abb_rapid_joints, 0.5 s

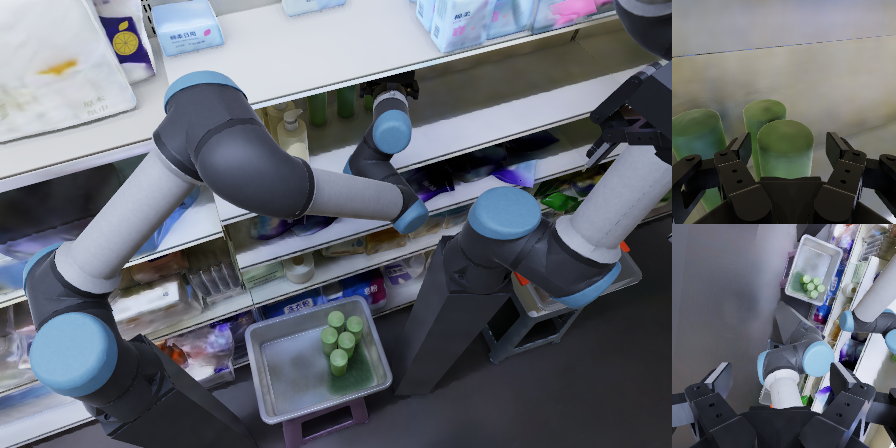R joints -132 -112 66 -40 -95 14, -196 -268 602, 10 -2 -99, 96 27 9, 85. L joints -189 -36 79 -191 -38 -27, 469 -354 162, 87 -37 -33, -39 -92 1, 66. Camera -327 66 939, 49 -17 -85, -34 -94 0
T_ROB_R: MoveAbsJ [-131.7,-111.6,65.6,-40.0,-94.6,14.4], vmax, fine, tool0;
T_ROB_R: g_MoveTo 85.0;
T_ROB_L: MoveAbsJ [-189.1,-35.8,79.0,-190.8,-37.8,-27.0], vmax, fine, tool0;
T_ROB_L: g_MoveTo 66.2;

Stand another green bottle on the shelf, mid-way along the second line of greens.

T_ROB_L: MoveAbsJ [-189.6,-36.2,79.7,-190.5,-37.4,-27.8], vmax, fine, tool0;
T_ROB_L: g_MoveTo 66.3;
